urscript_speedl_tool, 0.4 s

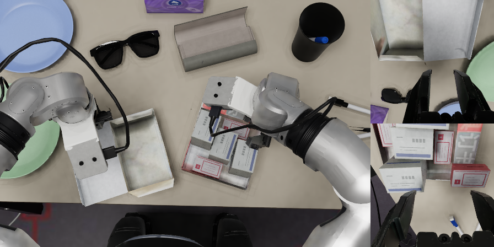R 128 803 197, 1 100 0, 29 -1 96, 67. L -163 778 187, 0 100 -1, -95 0 -30, 27. Camera 905, 0 97 24, 100 0 0

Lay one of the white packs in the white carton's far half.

speedl(in_tool([0.006, -0.064, 0.004, 0.00, 0.00, -0.05]), a=5) # right
rq_move(45) # right
speedl(in_tool([0.000, 0.000, 0.000, 0.00, 0.00, 0.00]), a=5) # left
rq_move(173) # left
